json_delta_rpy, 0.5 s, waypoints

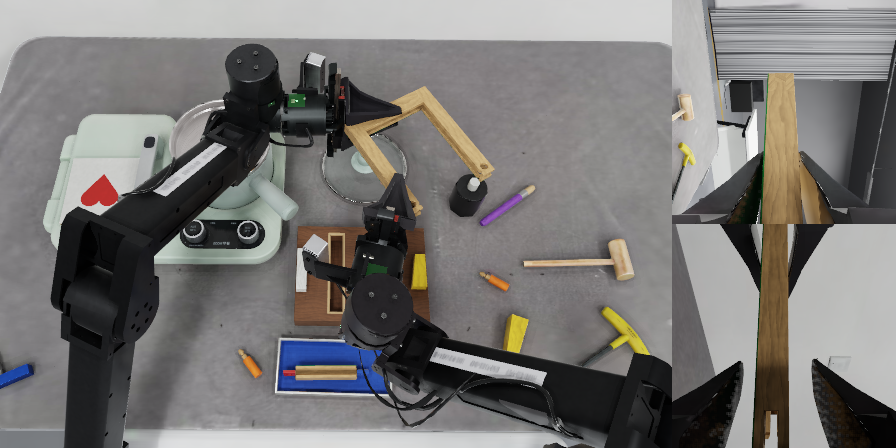R 340 -78 262, 97 -24 -1, 1 1 100, 41. L 459 -74 259, 1 -100 0, 1 0 100, 18. Camera 8 12 849, 44 -2 -90, 1 -100 3

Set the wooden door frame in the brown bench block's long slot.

{"right": {"position": {"x": 9.1, "y": 0.2, "z": -2.0}, "rotation": {"roll": -0.1, "pitch": 0.1, "yaw": 0.7}, "grip": 0.46}, "left": {"grip": 0.00}}
